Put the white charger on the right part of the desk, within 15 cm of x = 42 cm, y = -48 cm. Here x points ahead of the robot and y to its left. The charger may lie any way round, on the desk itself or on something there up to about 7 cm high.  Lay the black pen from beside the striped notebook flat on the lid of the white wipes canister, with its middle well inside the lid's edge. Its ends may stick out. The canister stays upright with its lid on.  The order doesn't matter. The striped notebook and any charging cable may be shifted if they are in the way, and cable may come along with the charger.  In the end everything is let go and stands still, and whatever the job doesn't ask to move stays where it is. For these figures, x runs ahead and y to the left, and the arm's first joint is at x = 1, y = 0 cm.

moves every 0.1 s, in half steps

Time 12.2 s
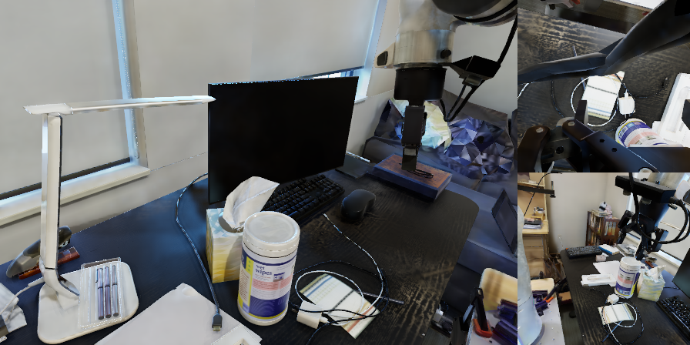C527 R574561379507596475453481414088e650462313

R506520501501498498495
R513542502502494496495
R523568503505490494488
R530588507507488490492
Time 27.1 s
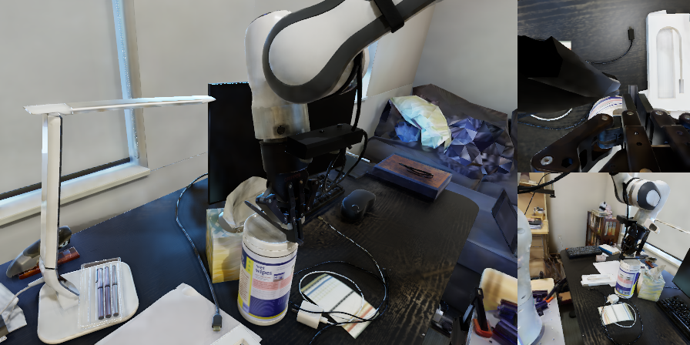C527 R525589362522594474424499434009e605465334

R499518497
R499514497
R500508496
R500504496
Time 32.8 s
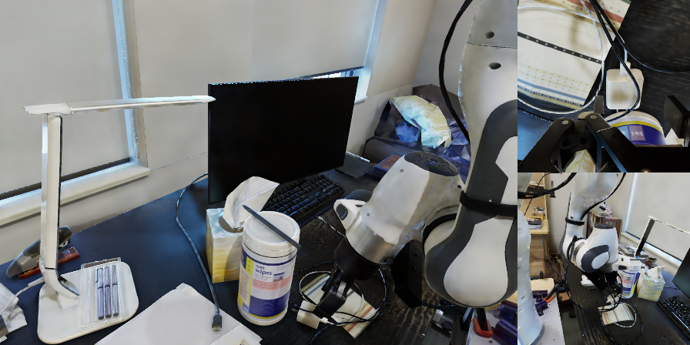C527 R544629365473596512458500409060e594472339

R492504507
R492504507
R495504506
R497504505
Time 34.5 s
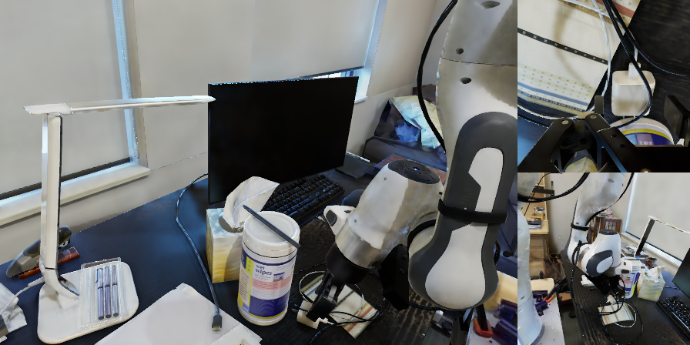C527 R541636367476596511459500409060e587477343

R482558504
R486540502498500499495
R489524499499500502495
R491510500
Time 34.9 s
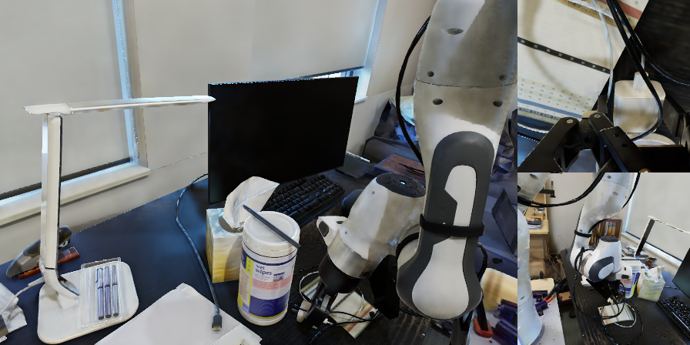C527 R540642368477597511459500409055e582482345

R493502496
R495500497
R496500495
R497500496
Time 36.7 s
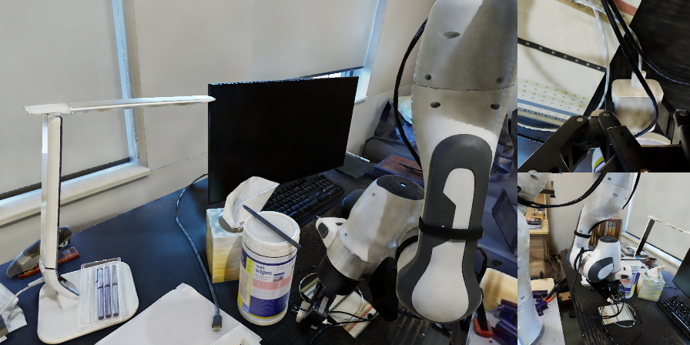C527 R539642367475596511460500409042e581483345

R512460499
R521428495
R529398492
R535392489
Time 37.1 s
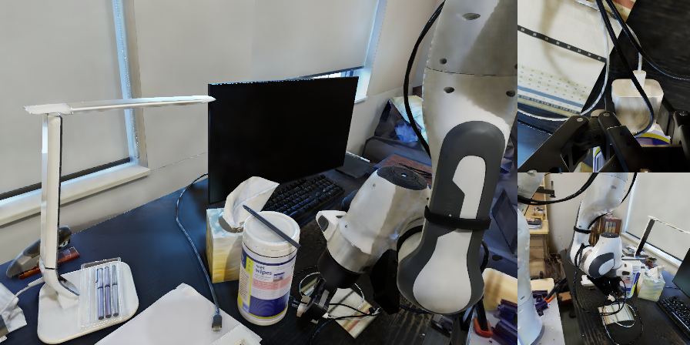C527 R539636367476596511459500409042e586478343

R539396486
R534424486
R531450489
R526472493
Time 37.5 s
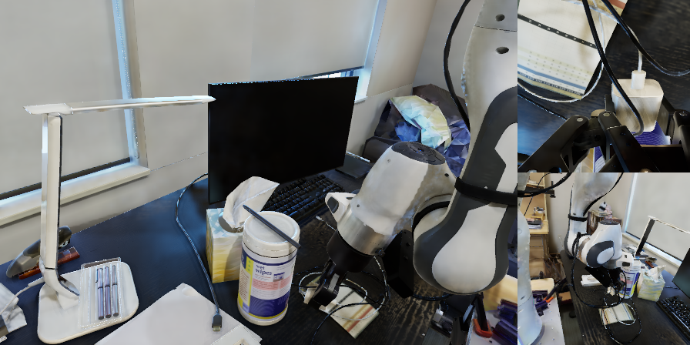C527 R541627366476596511459500409042e597470338

R521484495
R517488498
R516490499
R513488500
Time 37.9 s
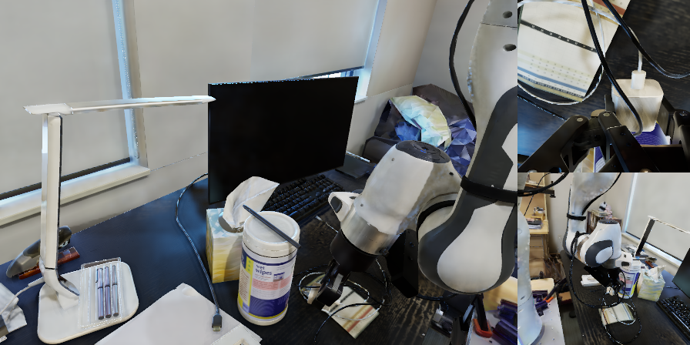C527 R543626365476596511459501409042e598469338

R509490500
R504492500
R502496501
hold
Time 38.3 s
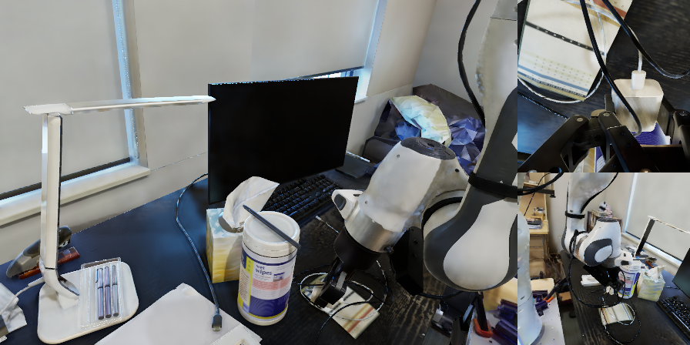C527 R544625365476596511459501409042e601468337

hold
hold
hold
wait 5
R514502516497508501490
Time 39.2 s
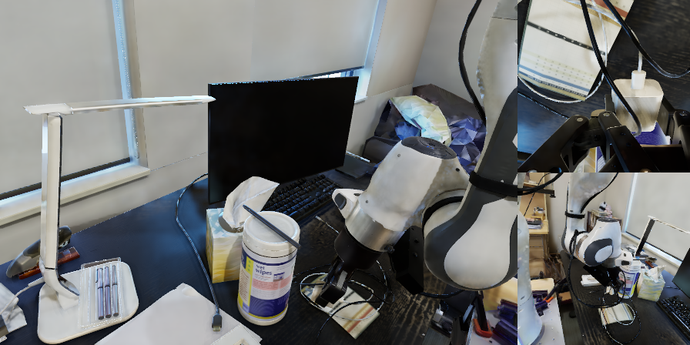C527 R544625366476596511460501409042e601468337

R530502533497514501490
R550500551497522501490
R564498560500528500490
R566496559499530502490
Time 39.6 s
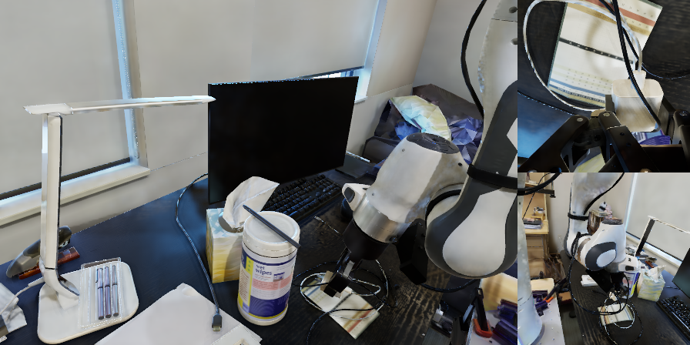C527 R550625373478597512453500412042e603468341

R566492559501530503490
R566488561500532504490
R566484563500532504490
R545484543502524505490
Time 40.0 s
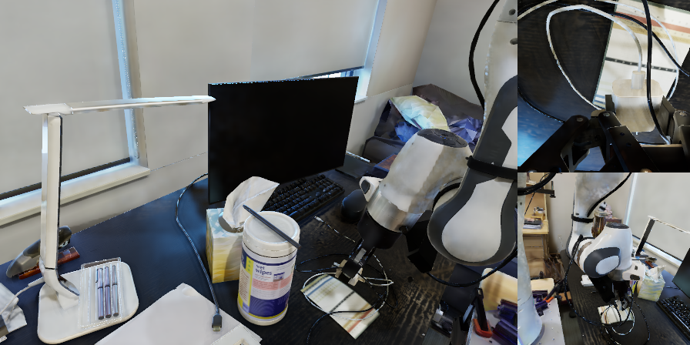C527 R562626384481597515440501420042e606467344

R546484546502524505490
R548484547502526505490
R557486556502528505490
R545486543502522505490
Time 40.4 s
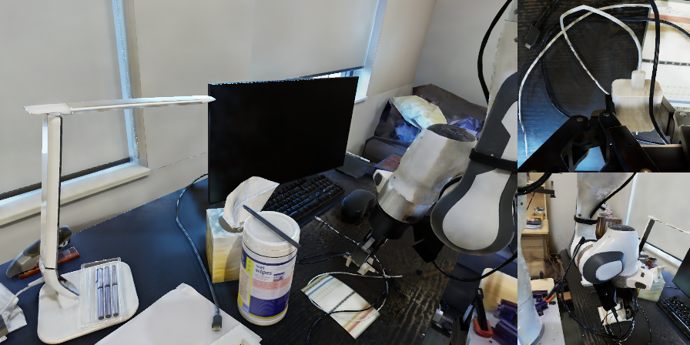C527 R570625392483597518431501428042e610467347

R545488548502524505490
R545488552500526504490
R550488564500530504490
R537488555503524504490
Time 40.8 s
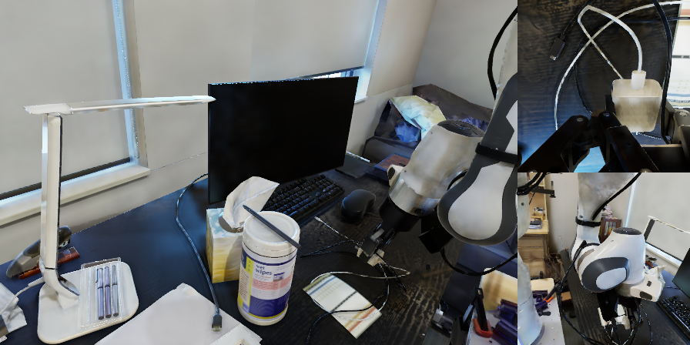C527 R578625399484597519423500436042e613467349

R539490560501524503490
R538494562501526503490
R546496573499530502490
R533498558500524500490
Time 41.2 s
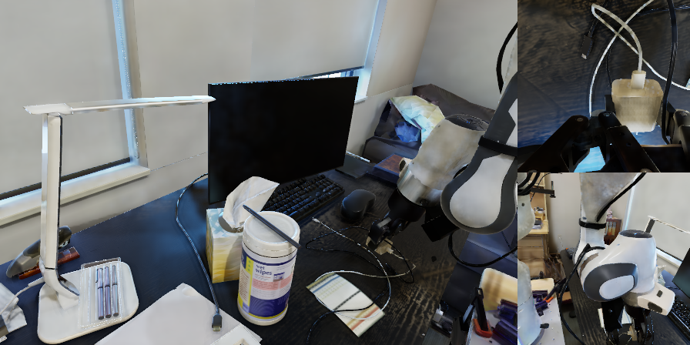C527 R586624408486597522416500445042e617467351

R533502562500524500490
R531506566499524502490
R539510576499528502490
R529510562499522502490
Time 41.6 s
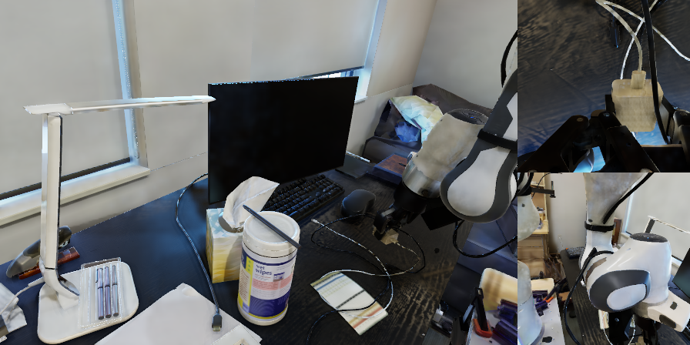C527 R593623417489596524411501455042e620468354

R530514565497524501490
R528516568497526501490
R531516579497528501490
R522514563499522502490
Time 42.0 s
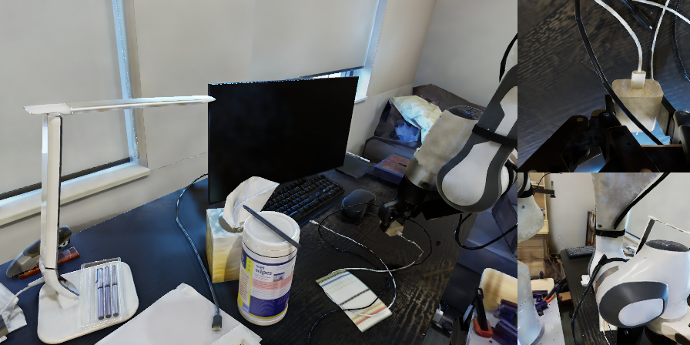C527 R598624425491597525407501464042e622469358

R522516567499524502490
R524516571499526502490
R528518582499530502490
R518516565499524502490
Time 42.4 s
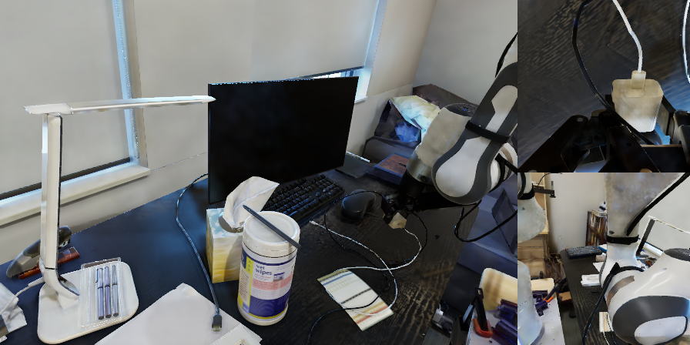C527 R605624434495596526403501475042e624471362

R520518571498524504490
R521520574498526504490e513528545
R529520584498530504490
R519518568498524504490
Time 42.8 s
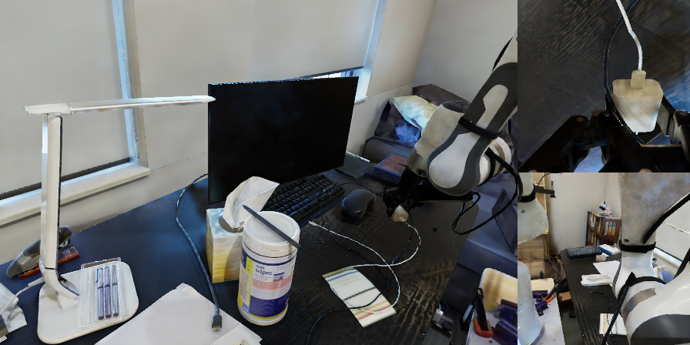C527 R612625445498596526401501487042e626474367

R518522570498524504490
R519526573498526504490
R522528579498530504490
R514552568498524504490
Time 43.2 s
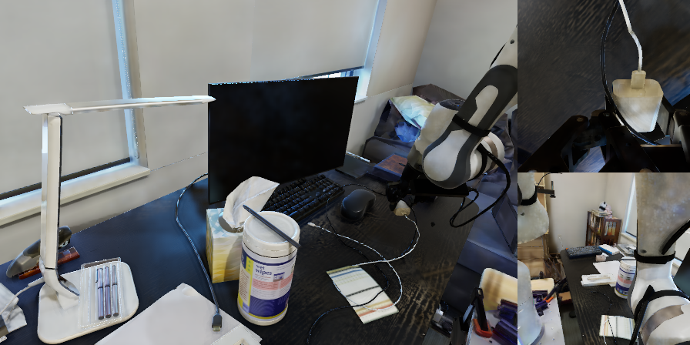C527 R617626453500597526400501496042e628477371

R505576552498518504490
R494586533498512504490
R489584521501510503490
R484568519503508504490
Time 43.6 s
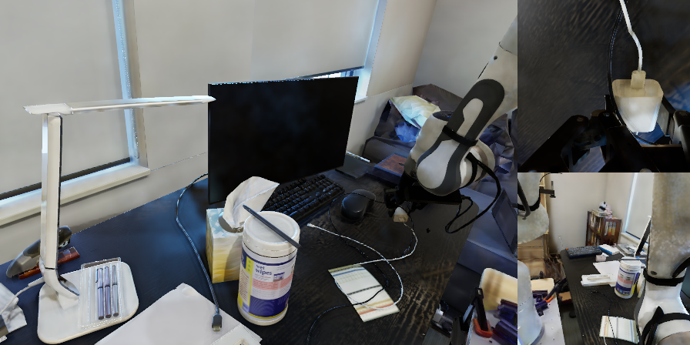C527 R620636458502597524400501502042e628484379

R480554517503506504490
R480536517503504504490
R482520518505504503490
R483512516505506503528
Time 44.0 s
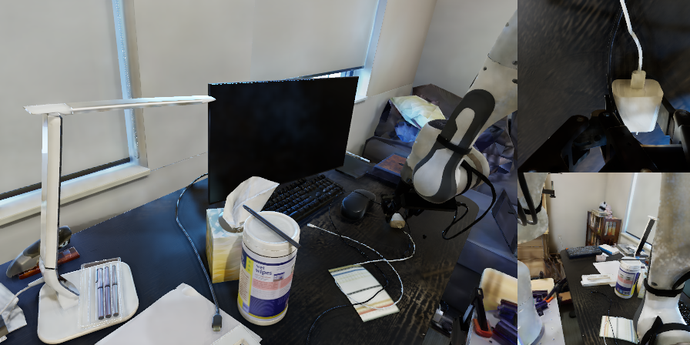C527 R619641458502597524400501502042e626487382

R483508511505506503528
R483508511504506505528
R484508510503504504520
R487510507503504504511
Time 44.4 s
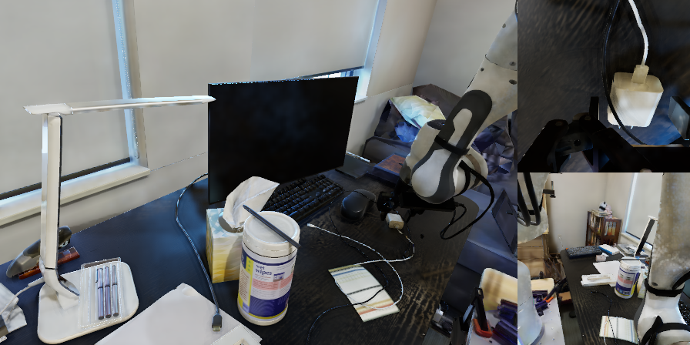C527 R619641459502597525400501503068e625488383

R489510503
R495506502
R499504502
hold
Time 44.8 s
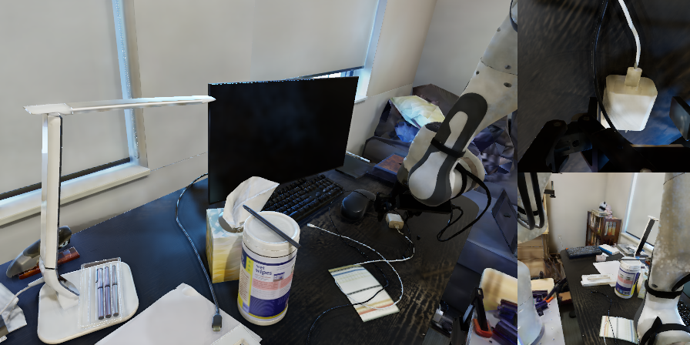C527 R617642460501597526400499505070e625489384

R504496502
hold
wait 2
R500476491
R501456485
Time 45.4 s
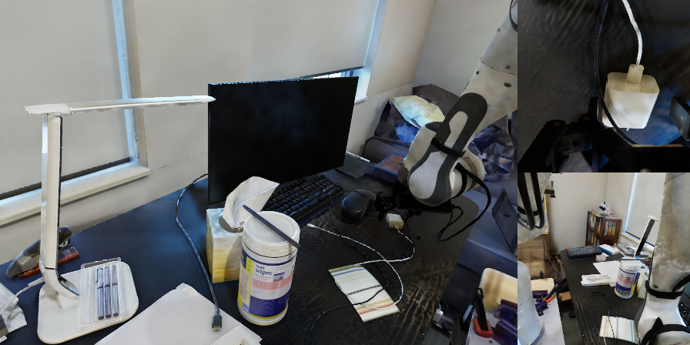C527 R617642460501597526400499505070e625488383

R499420475
R500392462
R501390454
R503400450495498497500
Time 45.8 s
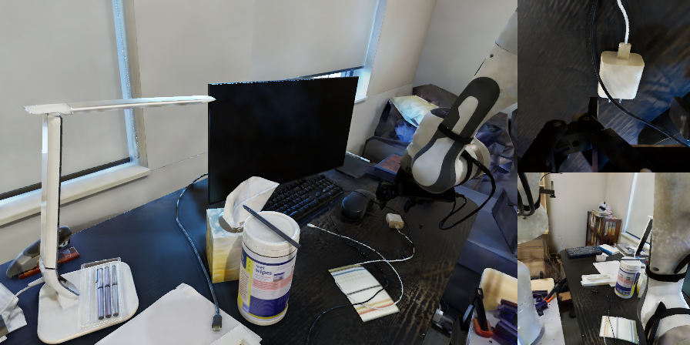C527 R616631461500596528400498506070e626482377

R506430454495498497500
R506460458495498497500
R506482462495496497500
R507494470495496497500
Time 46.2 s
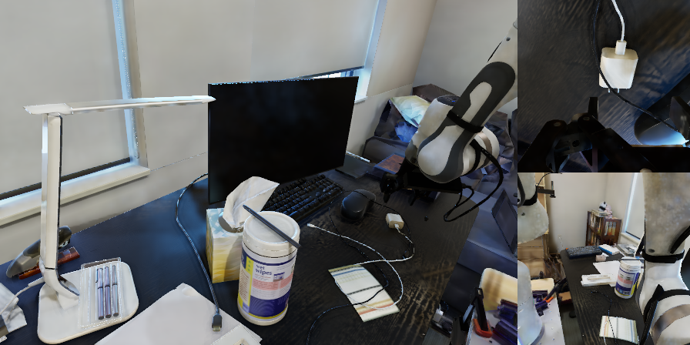C527 R616624458501596528400499506070e627477371

R507496474495496497500
R505494478495496497500
R505492482495496497500
R504490488
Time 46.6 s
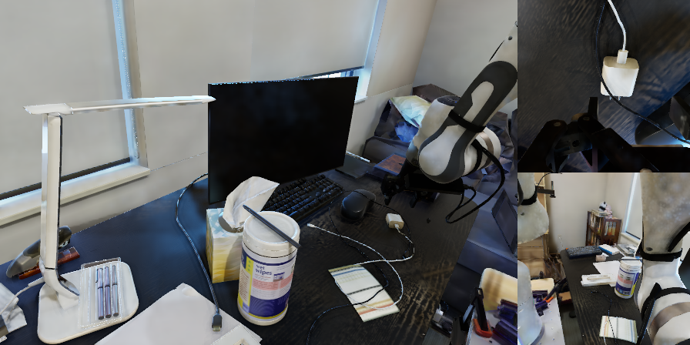C527 R617625456501597526400500505070e628476370

R503490495
R502494496
hold
hold
